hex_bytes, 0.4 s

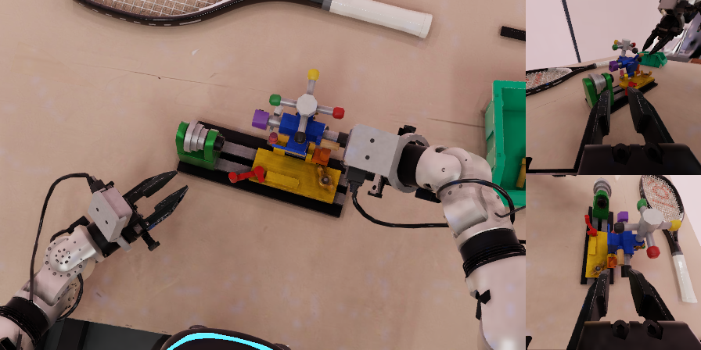R 116 818 267, -61 70 38, 27 -27 92, 25. L -117 843 230, 79 -3 61, 61 -1 -79, 23. Camera 936, 0 96 28, 100 0 0

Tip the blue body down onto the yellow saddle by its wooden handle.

7FB7FF7FB800800800AEB800800800800800800B8A
